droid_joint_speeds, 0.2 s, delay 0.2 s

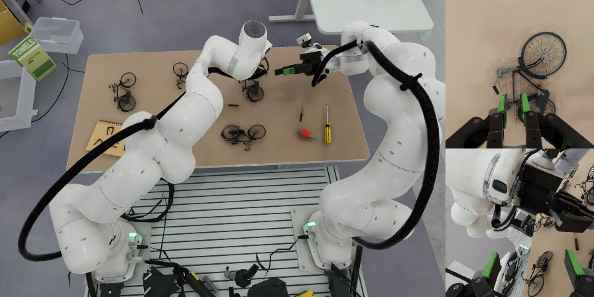R joints -22 33 13 -104 69 78 -85, 556 -246 165, -21 98 1, 63 15 -76, 81. L joints -64 56 38 -58 -25 117 -31, 617 -131 67, 23 -2 -97, -4 -100 1, 16. Camera -143 4 1028, 41 -2 -91, -5 -100 0

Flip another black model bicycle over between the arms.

[0.00, 0.00, 0.00, 0.00, 0.00, 0.00, 0.00, 0.00, -0.21, -0.77, -0.24, -0.99, 0.38, 0.17, 1.71, 0.17]
